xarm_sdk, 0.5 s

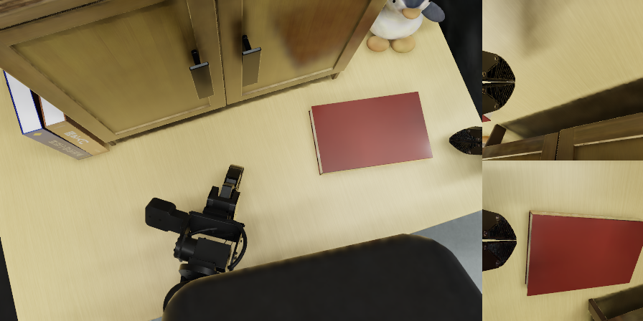R 207 -496 81, 41 38 -83, 91 -15 38, 0. L 283 -17 88, 59 -40 -70, 62 -33 71, 0. Camera 147 16 969, 17 -5 -98, -30 -95 0
right.set_servo_cartesian([207.1, -495.5, 80.6, 155.5, -24.1, 91.2])
right.set_gripper_position(0)
left.set_servo_cartesian([282.9, -17.2, 87.7, 134.6, 3.0, 58.7])
left.set_gripper_position(0)

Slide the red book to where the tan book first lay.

right.set_servo_cartesian([207.2, -495.6, 80.6, 155.5, -24.1, 91.2])
left.set_servo_cartesian([261.1, -150.4, 81.8, 151.5, 20.5, 68.5])
